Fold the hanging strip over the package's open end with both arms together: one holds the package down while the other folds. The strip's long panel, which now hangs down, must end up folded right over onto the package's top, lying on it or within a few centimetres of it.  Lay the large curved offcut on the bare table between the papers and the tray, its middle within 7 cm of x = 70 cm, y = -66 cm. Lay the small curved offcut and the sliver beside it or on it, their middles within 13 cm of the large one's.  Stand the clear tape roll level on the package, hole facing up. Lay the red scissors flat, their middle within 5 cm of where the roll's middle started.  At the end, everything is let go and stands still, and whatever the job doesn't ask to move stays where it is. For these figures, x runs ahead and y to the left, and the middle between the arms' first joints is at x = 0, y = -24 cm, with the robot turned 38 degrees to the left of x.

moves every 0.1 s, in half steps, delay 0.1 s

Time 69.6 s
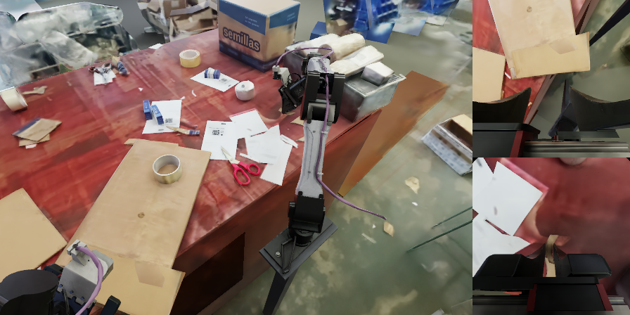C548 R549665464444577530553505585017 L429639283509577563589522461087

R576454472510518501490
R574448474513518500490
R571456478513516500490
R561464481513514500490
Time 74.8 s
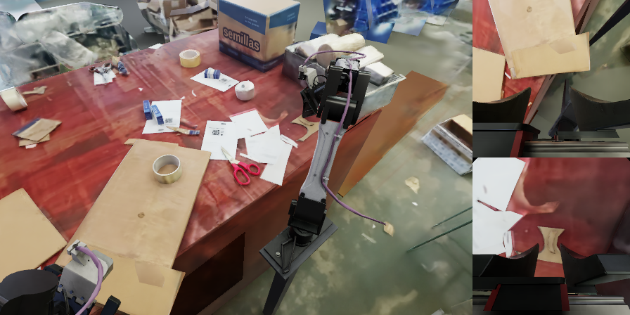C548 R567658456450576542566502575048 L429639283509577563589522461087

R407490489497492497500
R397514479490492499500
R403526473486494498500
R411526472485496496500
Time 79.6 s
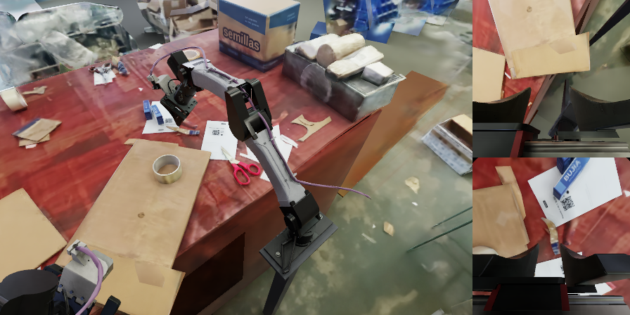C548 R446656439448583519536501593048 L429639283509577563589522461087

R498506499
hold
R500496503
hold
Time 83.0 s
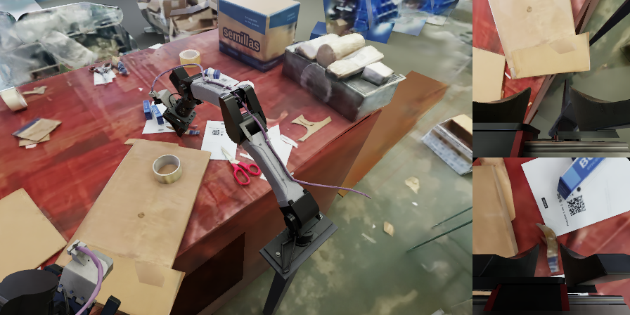C548 R444670441446583514527501596048 L429639283509577563589522461087

R510510498498502496460
R506510492497502495469
R503510490497502495479
R502510491498502496479
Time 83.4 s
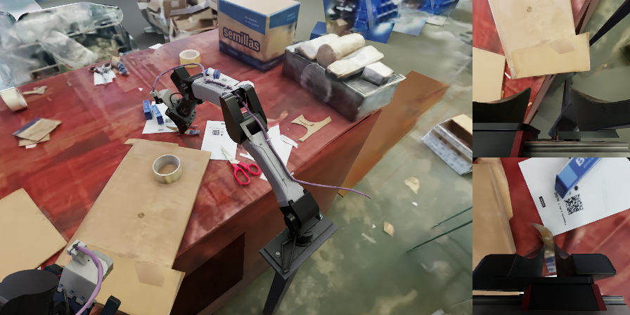C548 R444670442446583515527500596022 L429639283509577563589522461087

R502508491498502496479
R503510490
R503510490497502495490
R503510490497502495490
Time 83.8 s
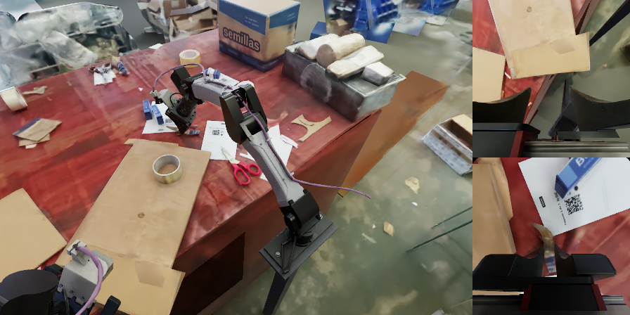C548 R444670442446583515527500596022 L429639283509577563589522461087

R502510491497502495490
R502510491497502495490
R502508491
R502508494
R501508496
R503488490
R508466488
R509448489
R504428495
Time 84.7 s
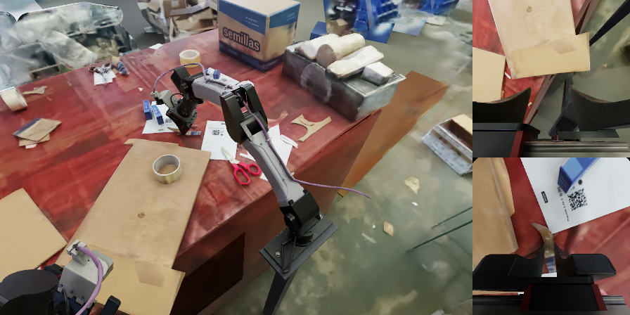C548 R447671440449585512527503596022 L429639283509577563589522461087

R496408502508502506490
R492390506512502510490
R483392517517500514490
R475394523520500517490
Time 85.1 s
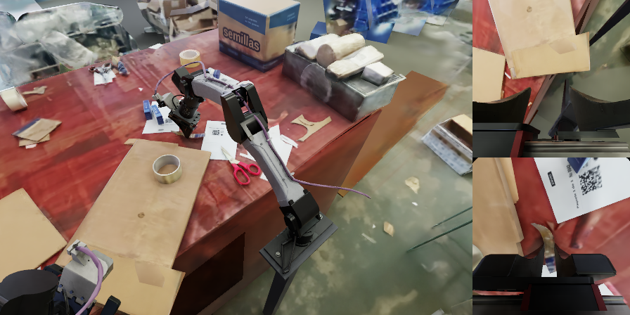C548 R451670435455589506528508596022 L429639283509577563589522461087

R472398526521500518490
R474406525521500518490
R501406527520500517490
R526400528520500517490
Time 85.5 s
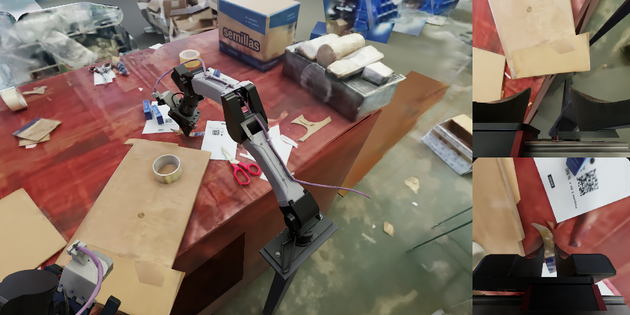C548 R450667436454589507528507596022 L429639283509577563589522461087

R555410525517500514490
R576432525511500512490
R580454520506498508490
R575464516506496508490
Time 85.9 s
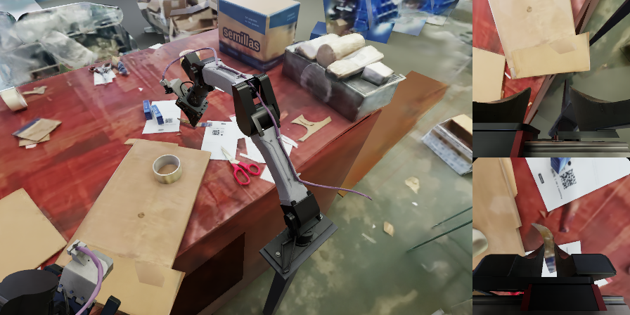C548 R458658438451586513531503595022 L429639283509577563589522461087

R569462514508494509490
R568458513509494511490
R568456516509492511490
R570458517509492511490
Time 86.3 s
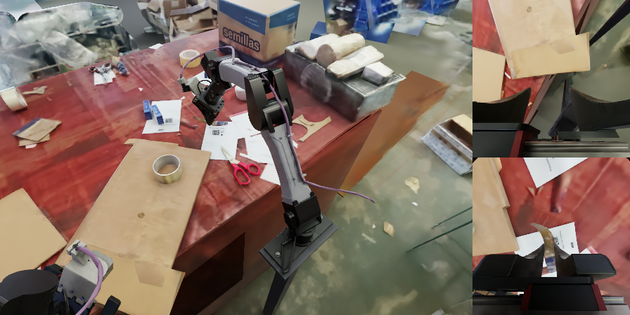C548 R473658440453587513533504594022 L429639283509577563589522461087

R572464514509492511490
R573470509508494509490
R573474509508494509490
R572474511509492508490
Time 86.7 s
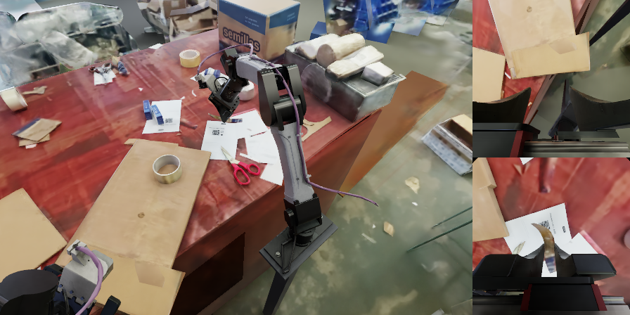C548 R488657443452587514534504594022 L429639283509577563589522461087

R572476511509492508490
R572476511511492509490
R572476511511492509490
R572476511509492508490
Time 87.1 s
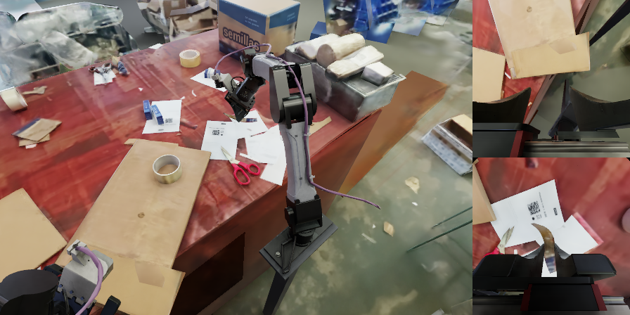C548 R502657444452586514535504594022 L429639283509577563589522461087

R571476513509492508490
R569476514511492509490
R570476517511492509490
R570478517512492508490
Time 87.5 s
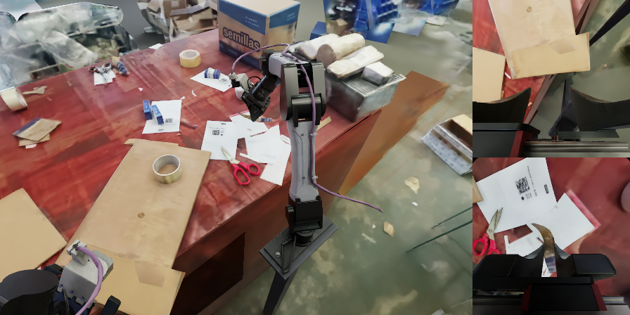C548 R516658445452586513536506593022 L429639283509577563589522461087

R570480523514492509490
R569480527515494507490
R572482529515494507490
R572488532513494506490
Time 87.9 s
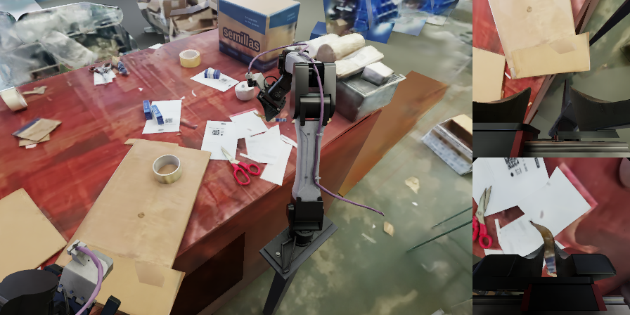C548 R530657445451586514537506593022 L429639283509577563589522461087

R572496532510492506490
R574502531510492506490
R565516531510492506490
R554522530513494506490
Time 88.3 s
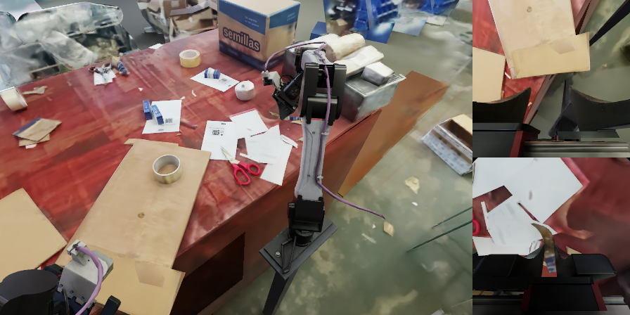C548 R542657447451586514537506593022 L429639283509577563589522461087

R532520524510494506490
R511524517508494506490
R500528518508494506490
R496532517508494506490
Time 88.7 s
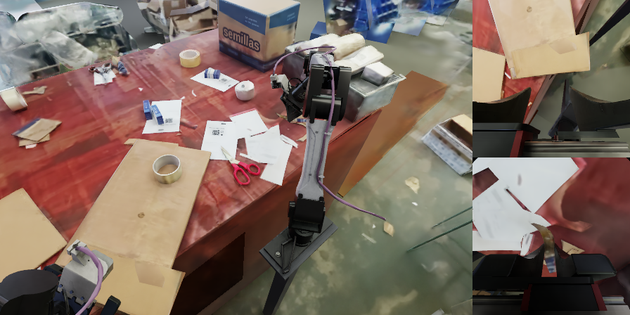C548 R550661448451586516536503593022 L429639283509577563589522461087

R494536508504496508490
R493538502501496508490
R493530502501496508490
R495528503502498507490
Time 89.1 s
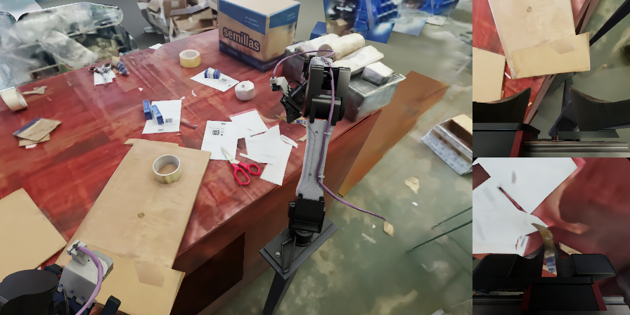C548 R550664449451585517535502594022 L429639283509577563589522461087

R496528505502498507490
R496530502502498507490
R495526503502498507490
R496522502499498507490
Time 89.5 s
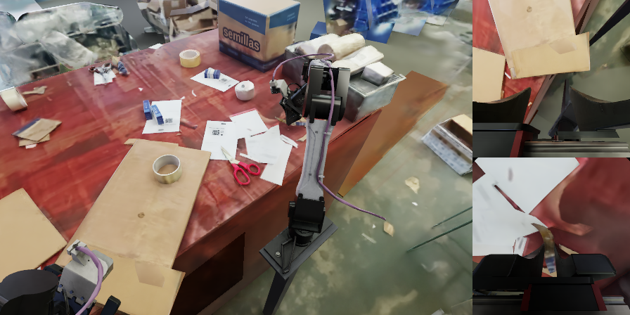C548 R550667450451585518535501594022 L429639283509577563589522461087

R495514503500498506490
R496512505502498507490
R496510505502498507490
R496510505502498507490
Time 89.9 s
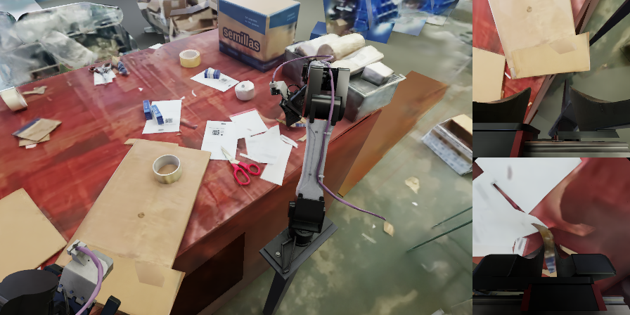C548 R550668449451585517535502594022 L429639283509577563589522461087

R496510505500498506490
R497508503502498504523
R499502504502498501523
R500496503502500501519
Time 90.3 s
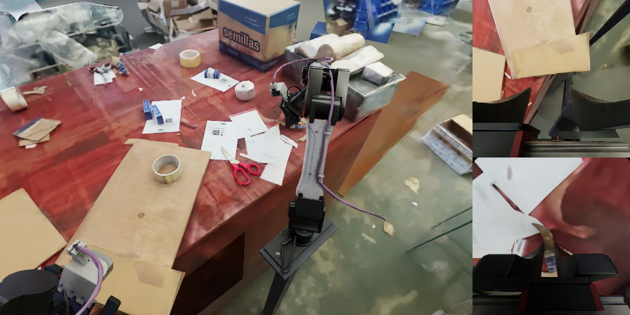C548 R549670450448584517534503594033 L429639283509577563589522461087

hold
hold
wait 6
R499472502
R500446503
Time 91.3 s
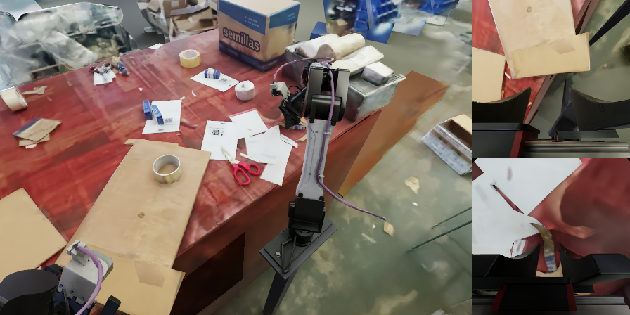C548 R549669450448584517534503594043 L429639283509577563589522461087

R506422508504500498540
R512410513510500498540
R526410506510500498526
R538412501510500498500
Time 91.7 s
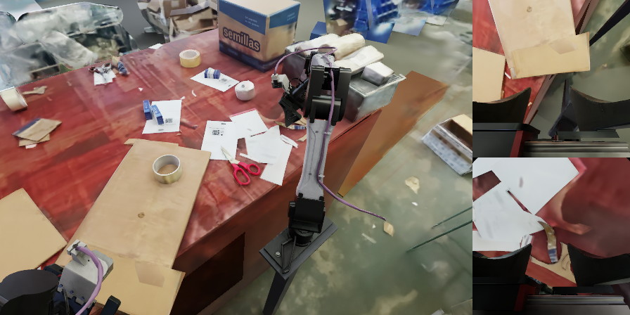C548 R550660448447584514535506594083 L429639283509577563589522461087

R546416502511498496500
R546426502513498498500
R529456506510496498500
R512486508506496500500
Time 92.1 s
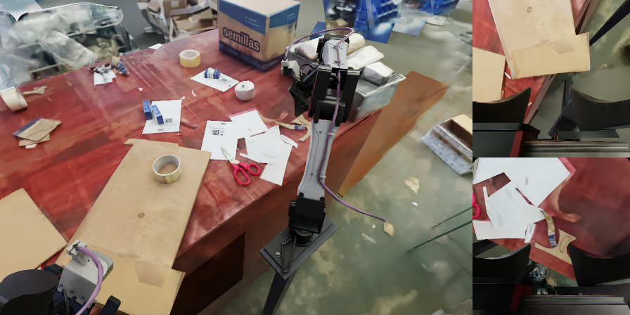C548 R557646447448584517536503593086 L429639283509577563589522461087

R502502507
R496502505
R498496506
R498494506
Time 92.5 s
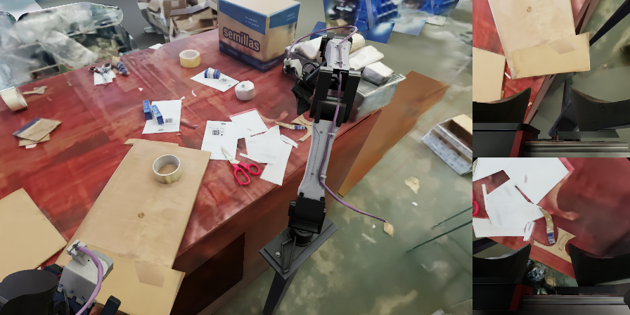C548 R558646447448584517535503594086 L429639283509577563589522461087

R496496505
hold
hold
hold
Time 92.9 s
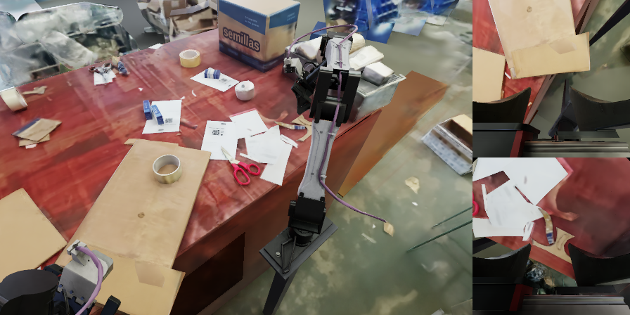C548 R558646448448583518535502594086 L429639283509577563589522461087

hold
hold
hold
hold
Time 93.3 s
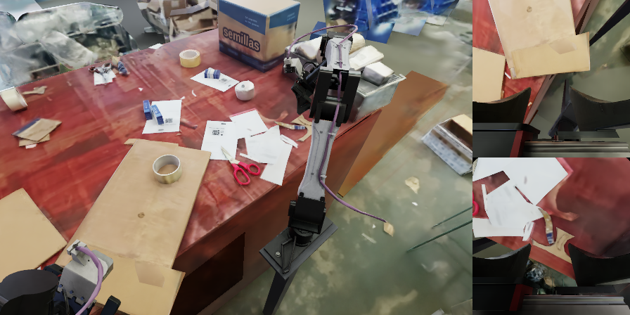C548 R558646448448583518535502594086 L429639283509577563589522461087

hold
hold
hold
hold
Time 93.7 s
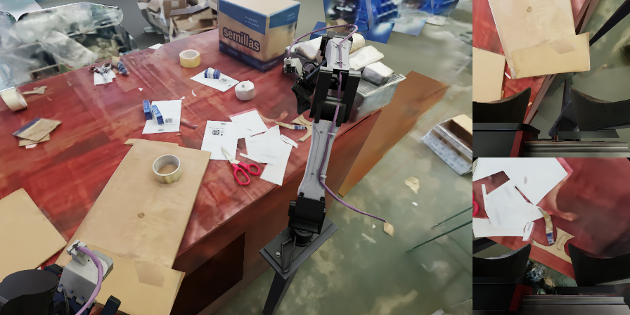C548 R558646448448583518535502594086 L429639283509577563589522461087

hold
hold
hold
hold
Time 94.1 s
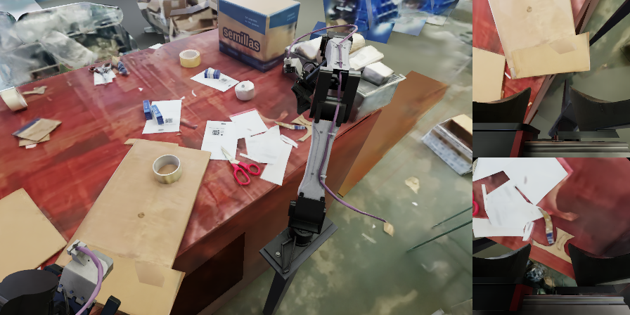C548 R558646448448583518535502594086 L429639283509577563589522461087

done
